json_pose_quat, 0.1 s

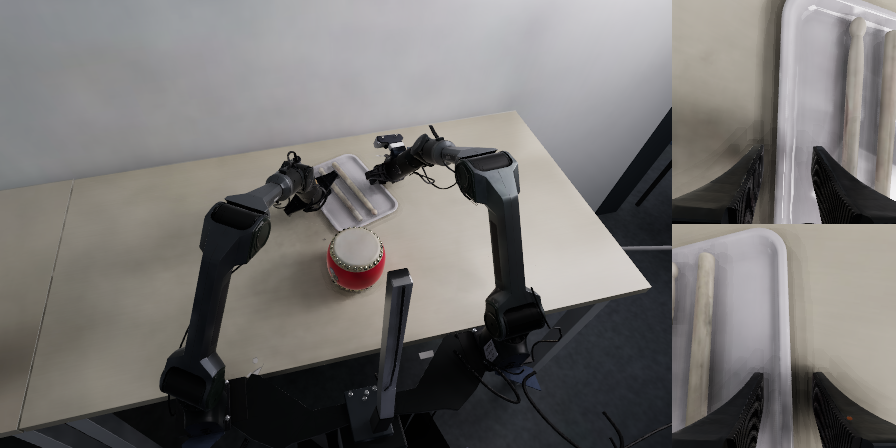R 533 -187 20, 45 37 -82, 28 -92 -26, 33. L 478 1 34, 42 -25 -87, 29 -87 39, 34. Camera -292 105 895, 61 -12 -78, -20 -98 0
{"right": {"position": [0.533, -0.187, 0.020], "rotation": [0.166, -0.947, -0.104, -0.254], "gripper": 0.033}, "left": {"position": [0.478, 0.001, 0.034], "rotation": [0.170, 0.949, 0.188, 0.188], "gripper": 0.034}}

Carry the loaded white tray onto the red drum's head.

{"right": {"position": [0.539, -0.181, 0.018], "rotation": [0.167, -0.945, -0.110, -0.260]}, "left": {"position": [0.480, -0.001, 0.024], "rotation": [0.171, 0.949, 0.192, 0.185]}}
